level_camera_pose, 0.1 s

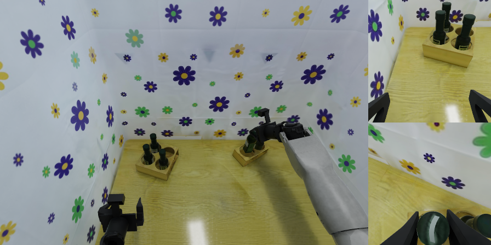R 336 614 615, -34 63 69, 90 1 44, 31. L -200 636 284, -5 40 92, 100 2 4, 89. Base. Camera 808, 0 67 74, 100 0 0
R584654404466563569590501544031 L450659321495540592600502504089 B500500500

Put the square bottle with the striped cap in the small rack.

R583658403466564569590501544014
